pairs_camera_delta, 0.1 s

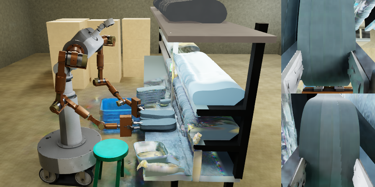R 0 232 1804, 100 -2 9, -1 94 34, 25. L 19 151 2032, 54 30 -79, 0 -94 -35, 26. Camera 892, 0 -94 -34

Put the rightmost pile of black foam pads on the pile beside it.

R: position x=+0 y=+0 z=+0 grip=-25 | L: position x=+0 y=+0 z=+0 rotation rx=+0.0 ry=+0.0 rz=+0.0 grip=-26
